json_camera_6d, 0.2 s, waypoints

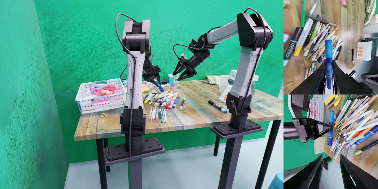R 187 -98 962, -75 63 21, 64 60 48, 42. L 91 -62 1029, 49 67 56, 85 -52 -11, 16. Camera 421, -1 -94 -35
{"right": {"position": [0.187, -0.098, 0.962], "rotation": [-0.185, -0.493, 0.850, 0.640, 0.597, 0.484], "gripper": 0.042}, "left": {"position": [0.091, -0.062, 1.029], "rotation": [-0.219, -0.524, 0.823, 0.846, -0.523, -0.107], "gripper": 0.016}}

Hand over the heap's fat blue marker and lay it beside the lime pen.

{"right": {"position": [0.176, -0.082, 0.955], "rotation": [-0.170, -0.422, 0.890, 0.625, 0.652, 0.429], "gripper": 0.043}, "left": {"position": [0.115, -0.075, 0.998], "rotation": [-0.390, -0.407, 0.826, 0.709, -0.705, -0.013], "gripper": 0.000}}
